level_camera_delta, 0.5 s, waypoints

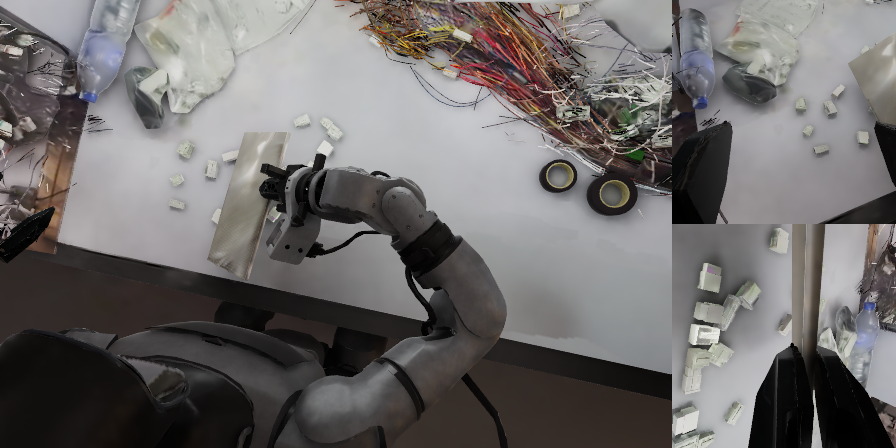R -191 595 77, -75 65 13, -63 -75 20, 6. L -458 467 59, 41 58 70, 86 0 -50, 80. Camera 713, -16 99 5, 99 16 0

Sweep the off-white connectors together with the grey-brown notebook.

R500496500501498499494 L500500500
